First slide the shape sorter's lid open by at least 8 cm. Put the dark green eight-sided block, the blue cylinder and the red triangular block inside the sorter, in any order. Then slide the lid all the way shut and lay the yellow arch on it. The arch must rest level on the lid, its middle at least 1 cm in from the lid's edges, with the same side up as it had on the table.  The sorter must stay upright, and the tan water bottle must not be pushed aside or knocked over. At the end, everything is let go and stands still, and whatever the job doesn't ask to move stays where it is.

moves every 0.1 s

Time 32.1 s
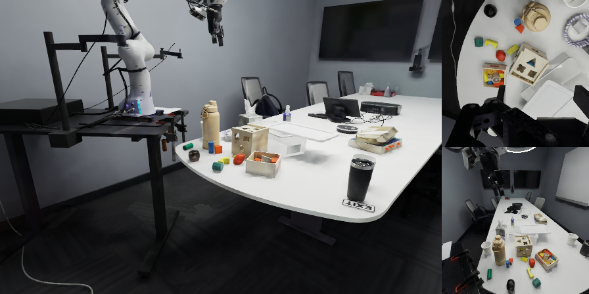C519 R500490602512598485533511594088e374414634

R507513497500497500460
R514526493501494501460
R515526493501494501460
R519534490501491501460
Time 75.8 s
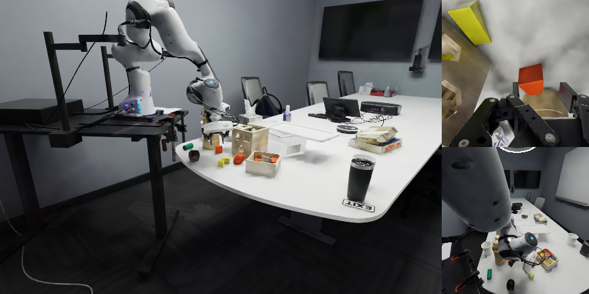C519 R497608581506591540401510492057e429454569

R499501506
R500498505
R500497505
R500497504
R500497504
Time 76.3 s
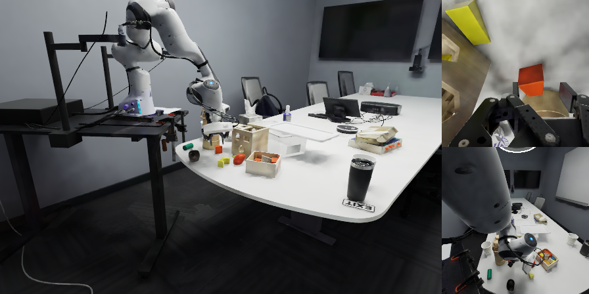C519 R498609582506591541401510493057e429454568

R500497504
R499497503
R499497502
R498497501
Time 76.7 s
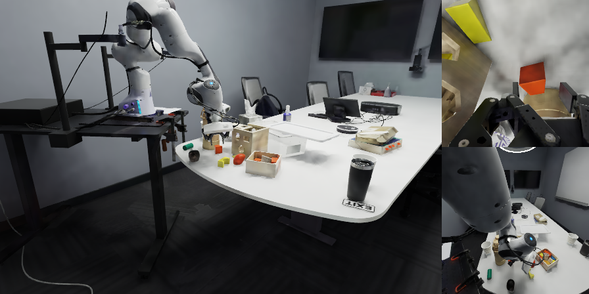C519 R498609583506591541401510494057e429454569

R498497501
R498497501
R498497501
R498497500
R498497500
R499498500
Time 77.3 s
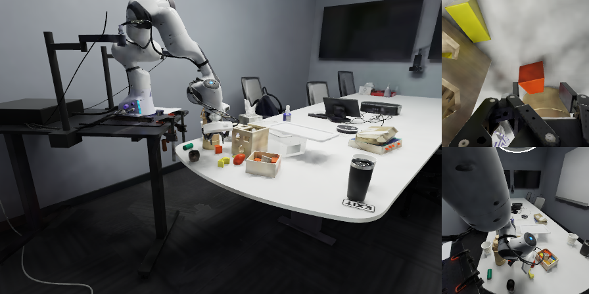C519 R497608583506591541401510493057e429454569

hold
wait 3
R505509503501500499500
R509516505502500498500
R510517506
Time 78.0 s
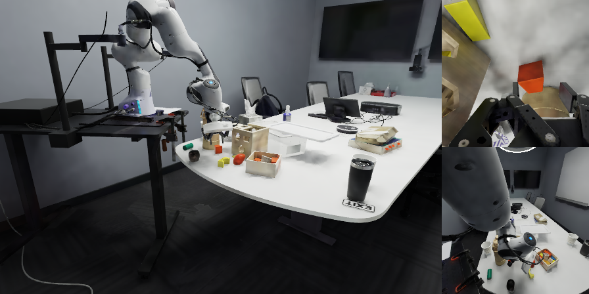C519 R497608583506591541401510493057e429454569

R512522508
R512523507
R512523506
R511522505500500498500
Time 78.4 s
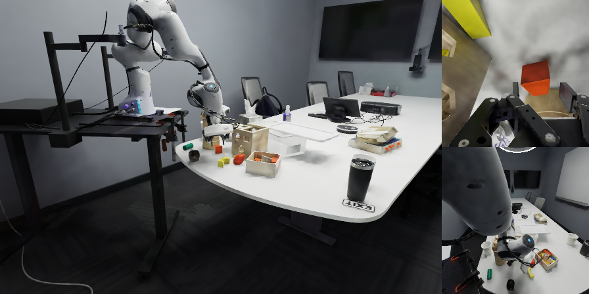C519 R499612586507590542401511493057e431457568

R510521503
R508520501
R504517500
R500515499
